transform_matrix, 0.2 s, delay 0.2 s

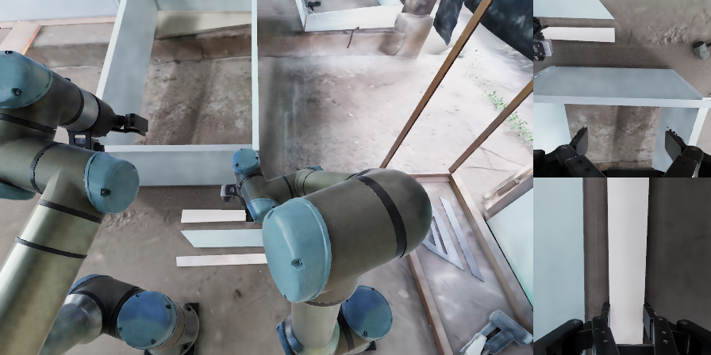R 357 22 16, 0 0 -100, 100 -2 0, 41. L 377 306 428, 50 0 -86, 0 100 -1, 88. Camera -105 -18 936, 56 -2 -83, -3 -100 0
right matrix: 0.023 1.000 -0.001 0.357 1.000 -0.023 -0.001 0.022 -0.001 -0.001 -1.000 0.016; gripper: 0.041
left matrix: -0.864 0.001 0.504 0.377 -0.002 1.000 -0.005 0.306 -0.504 -0.005 -0.864 0.428; gripper: 0.088

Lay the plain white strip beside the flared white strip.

right matrix: 0.024 1.000 -0.003 0.355 1.000 -0.024 -0.002 0.022 -0.002 -0.003 -1.000 0.023; gripper: 0.081
